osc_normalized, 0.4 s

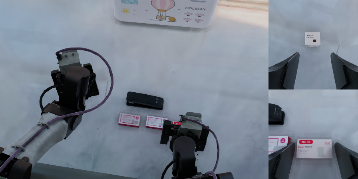R 395 -146 18, 93 1 -36, 1 -100 0, 80. L 462 195 97, 80 25 -55, 34 -94 8, 64. Camera 47 -45 1033, 41 7 -91, 16 -99 0

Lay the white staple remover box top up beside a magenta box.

[-0.085, -0.008, 0.139, 0.024, -0.074, 0.014, -0.85, 0.075, 0.039, -0.236, 0.021, 0.108, -0.001, -0.47]
